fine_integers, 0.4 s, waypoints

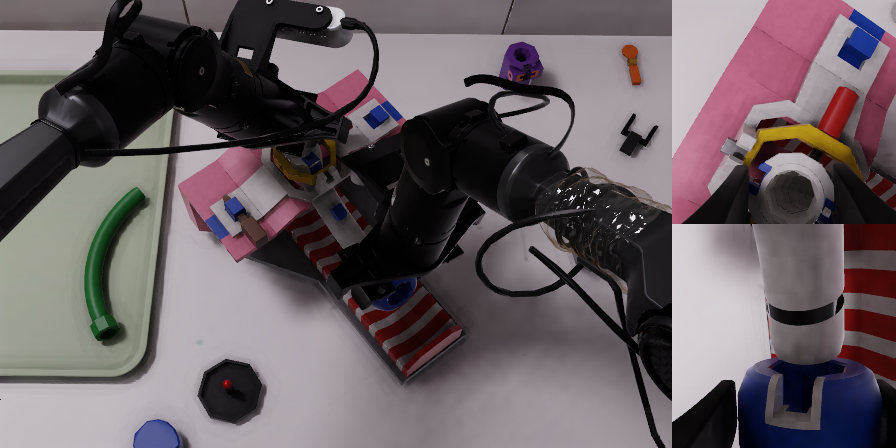R 283 -42 80, -13 18 -97, 56 -80 -23, 54. L 401 52 167, 30 -34 -89, -35 -91 23, 34. Camera -28 -8 864, 43 2 -90, 2 -100 -1
28304,-4186,7958,-27889,-8802,1083,5394,40074,5185,16749,27617,-4464,5208,3378

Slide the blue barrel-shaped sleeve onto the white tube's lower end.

29277,-3549,7944,-27409,-8789,-305,5120,40062,5175,16738,27709,-4517,5167,2344
